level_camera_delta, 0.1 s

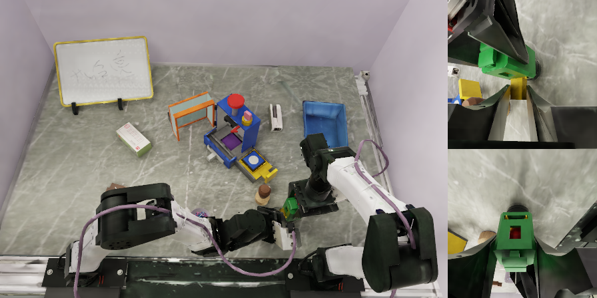R 233 877 345, 5 100 -1, 20 -2 -98, 46. L 186 894 328, 85 33 41, 16 58 -80, 24. Camera 938, 3 86 52, 100 -4 0

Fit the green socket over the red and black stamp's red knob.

R494500496498500503487 L503501502499500499485
